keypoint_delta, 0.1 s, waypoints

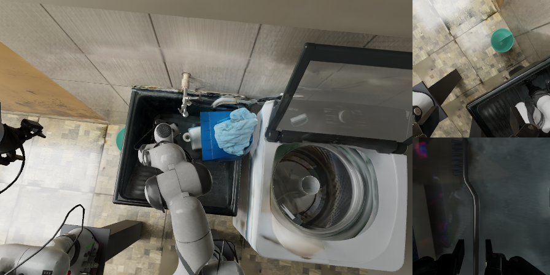R -250 1454 292, -17 98 4, 97 17 -19, 30. L -551 803 148, 1 100 0, 62 0 79, 88. Camera 1749, 0 98 22, 100 0 0

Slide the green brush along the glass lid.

R500458498496499497505500496 L500500501502501502498499494
